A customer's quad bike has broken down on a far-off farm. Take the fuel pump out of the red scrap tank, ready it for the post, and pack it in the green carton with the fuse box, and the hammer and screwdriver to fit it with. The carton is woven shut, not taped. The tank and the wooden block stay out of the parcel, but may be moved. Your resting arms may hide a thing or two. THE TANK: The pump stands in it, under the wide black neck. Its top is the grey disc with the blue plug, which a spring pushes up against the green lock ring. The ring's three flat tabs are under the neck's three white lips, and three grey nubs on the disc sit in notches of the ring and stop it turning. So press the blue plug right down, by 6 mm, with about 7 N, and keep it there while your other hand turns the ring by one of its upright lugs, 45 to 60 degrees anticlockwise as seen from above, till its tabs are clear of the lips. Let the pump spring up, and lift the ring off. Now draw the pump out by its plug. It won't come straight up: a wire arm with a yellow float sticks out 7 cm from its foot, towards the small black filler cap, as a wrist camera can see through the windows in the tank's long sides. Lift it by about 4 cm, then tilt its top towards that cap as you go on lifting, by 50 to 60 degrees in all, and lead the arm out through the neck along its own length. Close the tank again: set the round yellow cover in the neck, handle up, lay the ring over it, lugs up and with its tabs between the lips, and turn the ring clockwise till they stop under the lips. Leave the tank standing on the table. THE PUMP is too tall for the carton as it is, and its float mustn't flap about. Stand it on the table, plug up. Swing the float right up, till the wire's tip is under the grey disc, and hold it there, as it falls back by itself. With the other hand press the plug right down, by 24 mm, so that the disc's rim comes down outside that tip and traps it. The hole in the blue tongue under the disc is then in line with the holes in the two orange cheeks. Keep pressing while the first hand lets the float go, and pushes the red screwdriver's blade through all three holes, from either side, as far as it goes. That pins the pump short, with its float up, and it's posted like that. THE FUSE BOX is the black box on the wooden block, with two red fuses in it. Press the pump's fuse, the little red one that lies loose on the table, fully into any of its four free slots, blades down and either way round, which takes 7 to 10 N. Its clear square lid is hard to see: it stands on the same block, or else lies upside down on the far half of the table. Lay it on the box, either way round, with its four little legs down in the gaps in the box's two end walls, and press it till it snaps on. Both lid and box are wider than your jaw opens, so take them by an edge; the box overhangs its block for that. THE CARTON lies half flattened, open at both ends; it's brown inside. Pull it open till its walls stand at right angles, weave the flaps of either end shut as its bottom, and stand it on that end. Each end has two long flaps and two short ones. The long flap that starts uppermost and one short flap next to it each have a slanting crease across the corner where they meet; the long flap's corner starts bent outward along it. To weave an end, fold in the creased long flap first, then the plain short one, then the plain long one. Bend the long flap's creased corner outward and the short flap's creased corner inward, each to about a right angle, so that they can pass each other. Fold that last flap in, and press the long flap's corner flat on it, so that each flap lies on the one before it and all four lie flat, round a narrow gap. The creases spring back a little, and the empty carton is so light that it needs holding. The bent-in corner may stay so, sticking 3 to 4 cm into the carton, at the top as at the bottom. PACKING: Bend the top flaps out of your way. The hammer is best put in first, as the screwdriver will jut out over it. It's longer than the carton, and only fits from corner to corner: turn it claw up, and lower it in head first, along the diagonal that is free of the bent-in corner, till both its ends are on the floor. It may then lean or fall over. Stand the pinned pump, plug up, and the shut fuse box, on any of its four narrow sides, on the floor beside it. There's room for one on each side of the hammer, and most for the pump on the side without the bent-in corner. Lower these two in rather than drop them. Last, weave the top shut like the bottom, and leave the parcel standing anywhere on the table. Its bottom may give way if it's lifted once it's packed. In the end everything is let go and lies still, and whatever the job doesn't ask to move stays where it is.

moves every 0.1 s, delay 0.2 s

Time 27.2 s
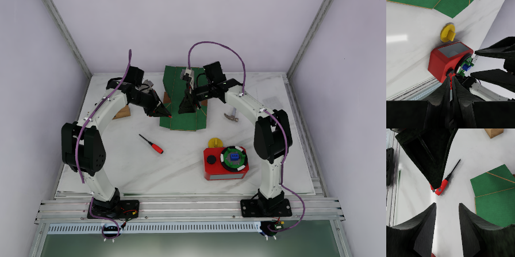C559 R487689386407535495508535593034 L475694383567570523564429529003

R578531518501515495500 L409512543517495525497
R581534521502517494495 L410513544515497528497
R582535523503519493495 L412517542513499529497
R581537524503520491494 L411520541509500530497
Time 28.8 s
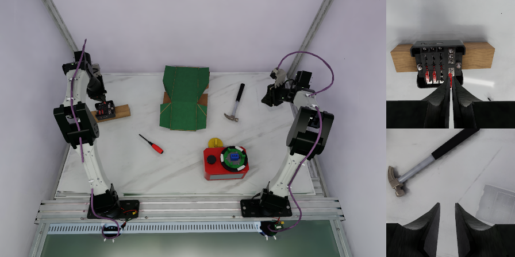C559 R588714421450556565583511554023 L393713416499593538597491524003

R578539531496522493500 L489512508503499504497
R552532520496515495500 L489503511505498504497
R528525511497509498500 L489502510505498503497
R508520503497504500500 L490502508504498503497
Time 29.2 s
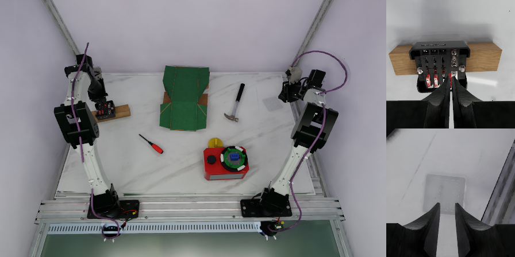C559 R613721431470560574593502536023 L393717416498593536597493524003

R502517502498502501500 L491500508503499503497
R500516502 L491499508503499503497
R500516503 L491499508503499503497
R499516503 L490499508504498503497
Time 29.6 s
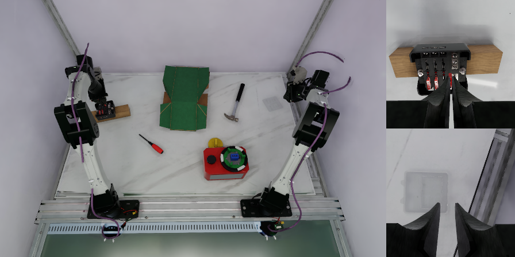C559 R618723432476562575595500531023 L393717416498593537597493524003

R499516503 L491499508504498503497
R499516502 L491499508503499503497
R499516503 L492499506503499502497
R499516503 L493499506503499502497
R499516503 L493499506503499502497
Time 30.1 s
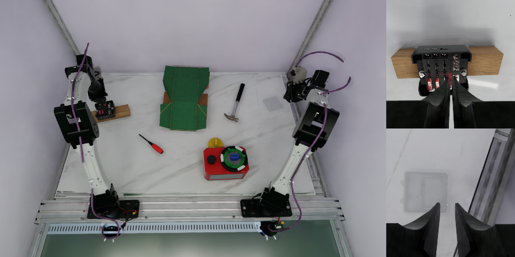C559 R618723432476562575595500531023 L392717416497593538597494524003

R499516502 L493500506503499502497
R499516503 L493500506503499502497
R499515502 L494500506502499502497
R499515502 L494500505502499502497
R499514502 L494500505502499502497
R499514502 L494500505502499502497
R499514502 L494500505502499502497
R499514502 L494500505502499502497
R499514502 L494500505
R499513501 L495500505
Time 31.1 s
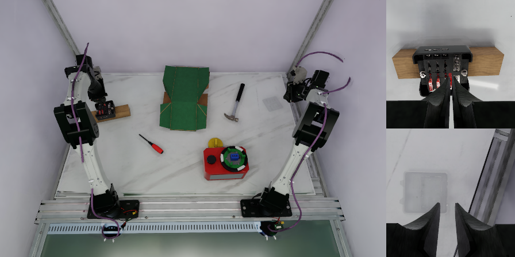C559 R618723432476562575595500530023 L392717417496592538597494524003

R499508501 L496500504
R499502501 L499500503
R499499501 L500500502
R499499501 L500500502
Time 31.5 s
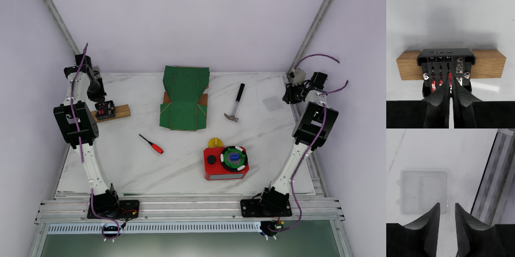C559 R618727432476563574595502530023 L390717417495592539597495525003

L500500502
L500501502
L500503502
L499504501
L499506500
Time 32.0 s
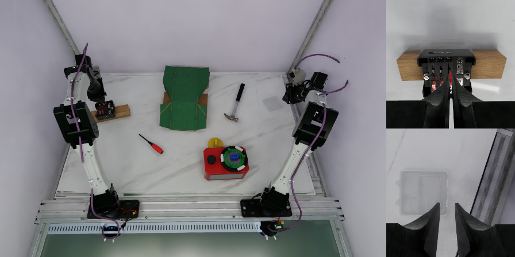C559 R618727433476563574595502530023 L390717418494592539597495525003

L499508499
L500510498
L500510497
L500510497
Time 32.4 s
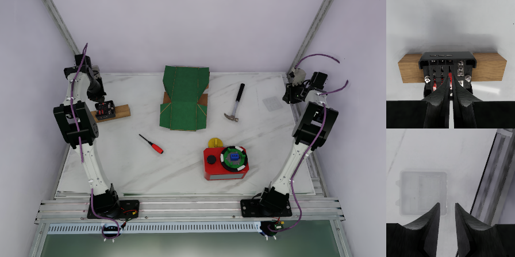C559 R618727433476563574595502530023 L390717418494591541597495525003

L501508497
L501507497
L502505497
L502504497
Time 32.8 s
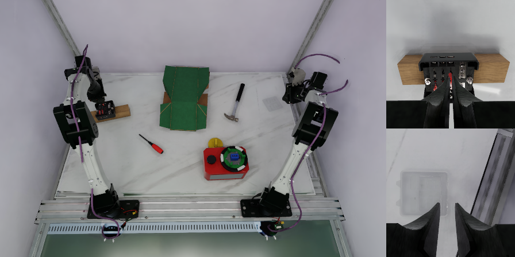C559 R618727433476563574595502530023 L389719418494591540597495525003

L502504497
L502504497
L502504497
L502504497
L502504497
L502504497
L501503498
L501501499
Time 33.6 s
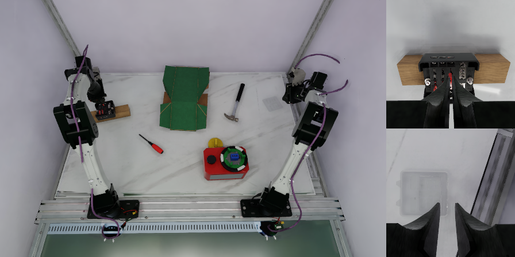C559 R618727433476563574595502530023 L389720418494591540597495525003

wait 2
L501501500
L501502500
L501503500
L501503500
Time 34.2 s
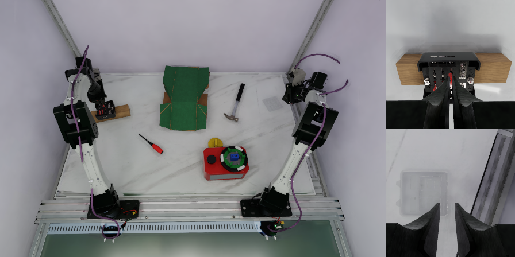C559 R618727433476563574595502530023 L389720418494592539597495525003

L500502501
L500502501
L500501502
L500502501
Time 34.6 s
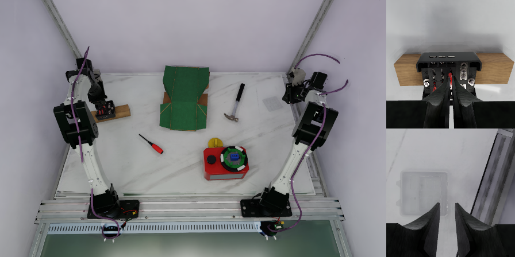C559 R618727433476563574595502530023 L390722417494592539597495525003

L500502501
L501503501
L500502501
L500503501
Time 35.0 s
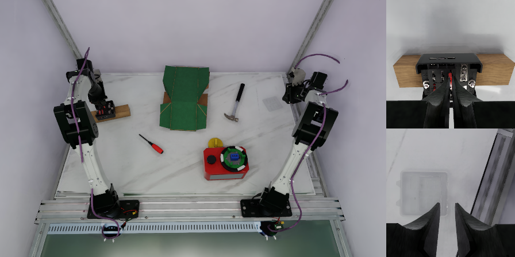C559 R618727433476563574595502530023 L390722417494592539597495525003

L500504500
L501505498499501499496
L501507497
L501509496498500499496
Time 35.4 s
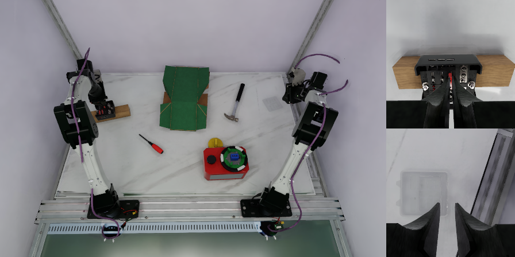C559 R618727433476563574595502530023 L390723418494592539597495525003

L501511495497500499496
L501512494496500499496
L502515493496500498497
L502517492495500498496
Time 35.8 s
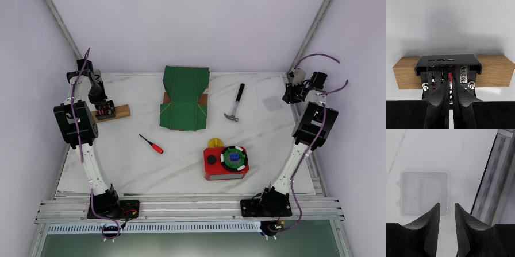C559 R618727433476563574595502530023 L390723418494592540597495524003

L502517492495500498496
L502517492495500498496
L502517492495500498496
L502517491495500498496
L502516492495500498496
L502517492495500498496
L502517492494500498496
L502517491494500498496
L501512494496500499496
L501508496497500499496
L501504498499500499496
L500500500500500500496
L500500500500500500514
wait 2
L500501499500500500492
L500501499500500500491
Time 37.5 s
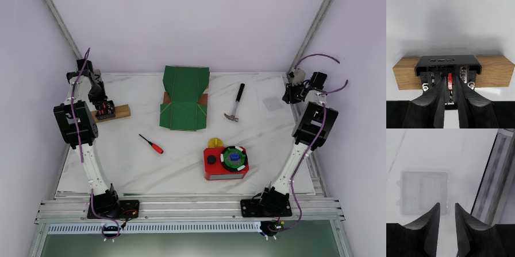C559 R618727433476563574595502530023 L390723418494591540597495524016

L501501499500500500493
L502501499
L502501499
L502501499
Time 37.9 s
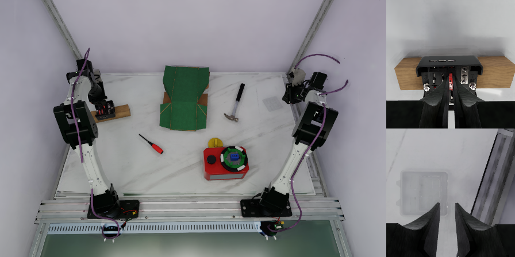C559 R618727433476563574595502530023 L389723418493591541597496525006

L502500499499500499505
L502501499499500499505
L502500499
L502500499
L502500499
L502500499
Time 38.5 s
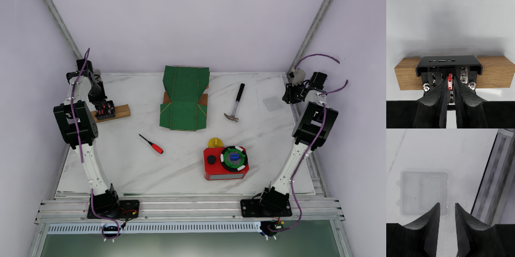C559 R618727433476563574595502530023 L389723418494591541597496524009

L502497499
L502493500
L501490501
L501486502
L500484503
L500482503
L500486503
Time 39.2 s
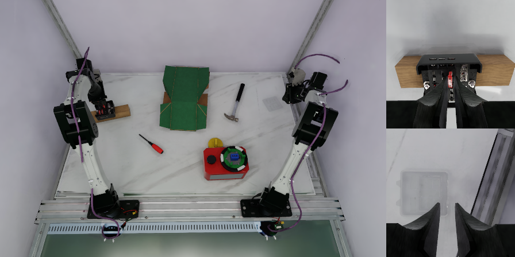C559 R618727433476563574595502530023 L389722418494592539597496524009

L501490502
L501495500
L501496501
L500495502
